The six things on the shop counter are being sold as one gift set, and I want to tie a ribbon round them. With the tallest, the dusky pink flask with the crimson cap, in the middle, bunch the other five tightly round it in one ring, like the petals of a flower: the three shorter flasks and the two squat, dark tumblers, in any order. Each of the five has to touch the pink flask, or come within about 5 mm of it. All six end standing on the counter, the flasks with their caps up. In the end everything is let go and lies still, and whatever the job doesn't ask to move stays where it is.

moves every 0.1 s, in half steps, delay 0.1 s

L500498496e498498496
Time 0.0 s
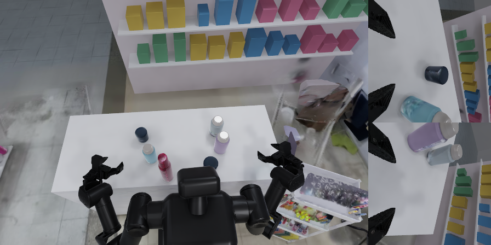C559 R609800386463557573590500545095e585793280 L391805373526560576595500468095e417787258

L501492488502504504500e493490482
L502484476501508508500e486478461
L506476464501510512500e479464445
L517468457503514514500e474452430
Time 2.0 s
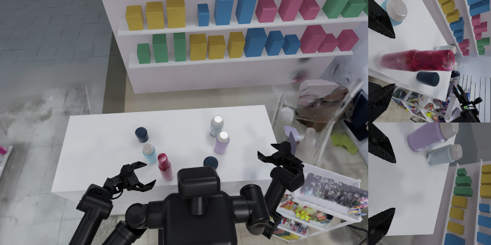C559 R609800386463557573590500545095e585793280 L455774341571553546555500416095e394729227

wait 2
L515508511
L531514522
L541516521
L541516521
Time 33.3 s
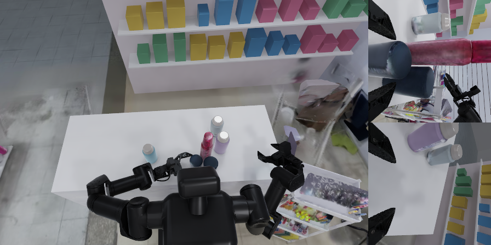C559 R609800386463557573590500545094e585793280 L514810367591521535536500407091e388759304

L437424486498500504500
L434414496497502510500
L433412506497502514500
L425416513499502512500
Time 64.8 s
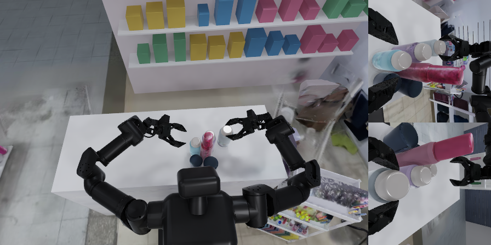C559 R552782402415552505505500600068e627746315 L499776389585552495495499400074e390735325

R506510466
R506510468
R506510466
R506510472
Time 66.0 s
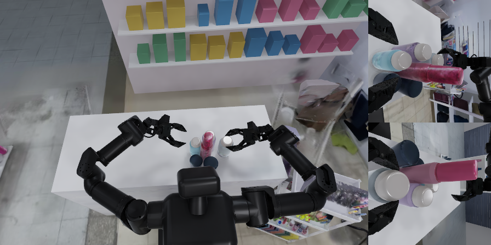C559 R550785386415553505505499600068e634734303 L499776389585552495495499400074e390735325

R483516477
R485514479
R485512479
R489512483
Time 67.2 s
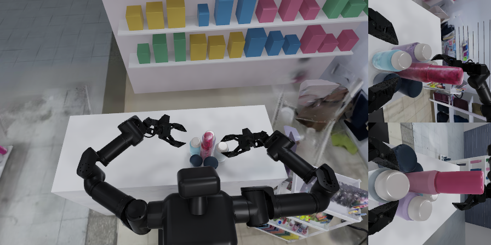C559 R543789379415552505506499600068e635731301 L499776389585552495495499400074e390735325

R492510496
R490510495
R490508495
R492506497
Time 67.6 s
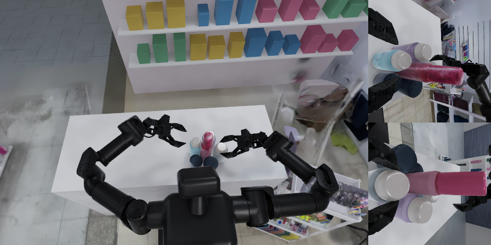C559 R542790379415552505506499600068e635732301 L499776389585552495495499400074e390735325

R492506497
R492508499
R492508497
R494508498
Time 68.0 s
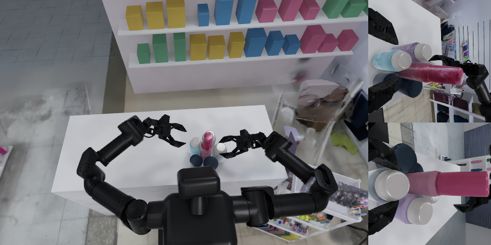C559 R541791379415552505505499600068e635733302 L499776389585552495495499400074e390735325

R494510500
R496508500
R498504500
hold
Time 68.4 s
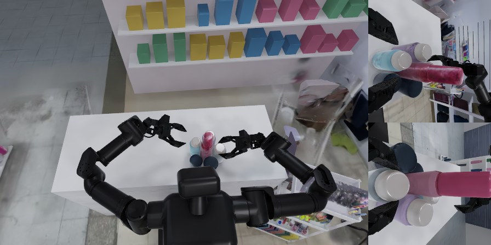C559 R540792378415552505505499600068e634734302 L499776389585552495495499400074e390735325

hold
hold
R500502500498500500514
R500502500498500500513
R500502498500500500511
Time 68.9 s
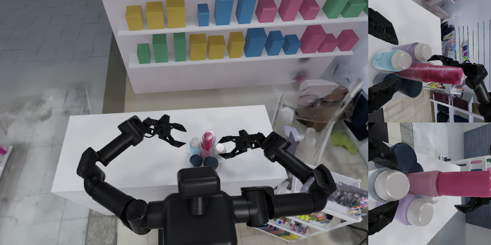C559 R540792379415552505505500600072e634735302 L499776389585552495495499400074e390735325

R500504498500500500505
R502506496
R502504498
hold
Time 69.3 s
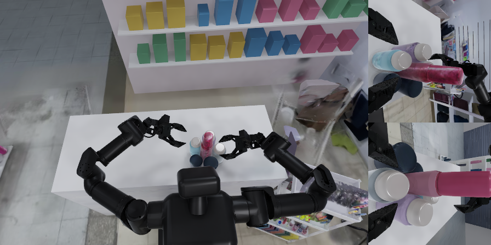C559 R540792378415552505505500600080e634735302 L499776389585552495495499400074e390735325

hold
R508492499
R516484499
R522478499
R520480501
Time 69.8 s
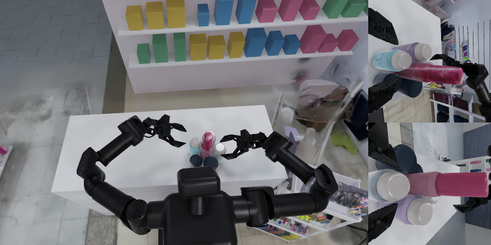C559 R541790378414552504505500600080e635732301 L499776389585552495495499400074e390735325

R520482501
R520480501
R522478499
R522478499
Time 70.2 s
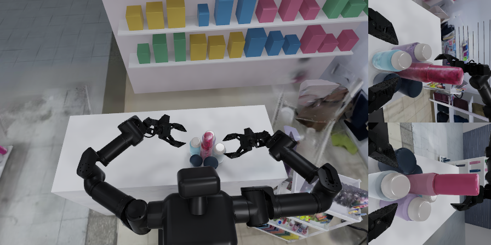C559 R545786378414552504505500600080e636727300 L499776389585552495495499400074e390735325

R524480500
R518484501
R518486501
R518480499
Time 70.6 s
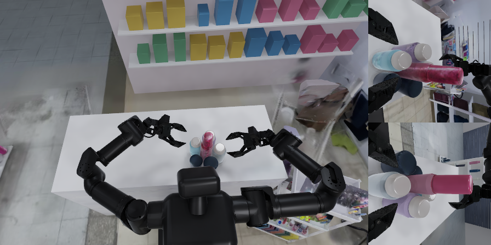C559 R549782378415552504505500600080e636720299 L499776389585552495495499400074e390735325

R520478501
R522478501
R522476501
R520478501
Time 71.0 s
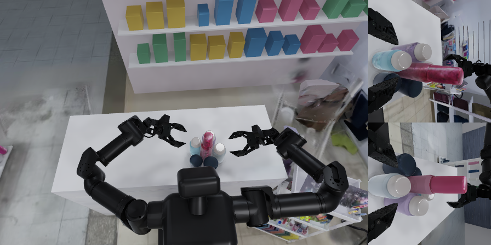C559 R553778377414552504505500600080e636716298 L499776389585552495495499400074e390735325

R510488503
R504494502
R500496502
R500496502
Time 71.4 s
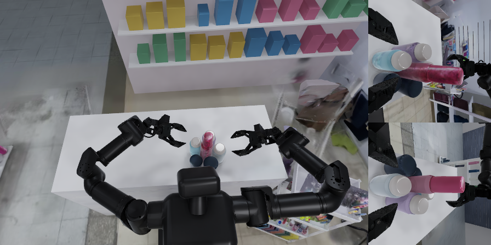C559 R555776377415552504505500600080e636713298 L499776389585552495495499400074e390735325

R500496502
R500496502
hold
hold
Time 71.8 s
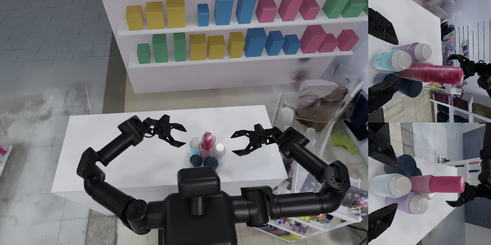C559 R555776378415552504505500600080e636713298 L499776389585552495495499400074e390735325

hold
hold
hold
hold
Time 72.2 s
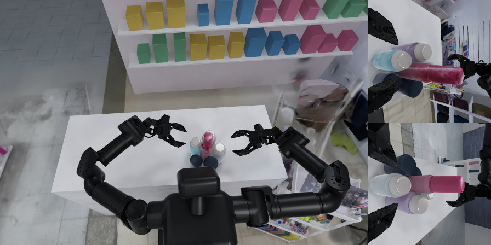C559 R555776378415552505505500600080e636713298 L499776389585552495495499400074e390735325

hold
hold
hold
hold
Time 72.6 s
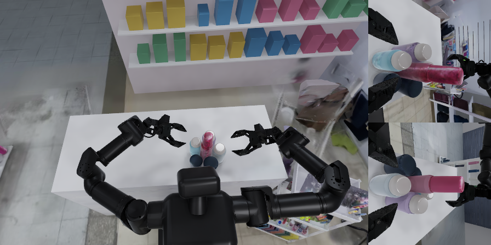C559 R555776378415552505505500600080e636713298 L499776389585552495495499400074e390735325

done
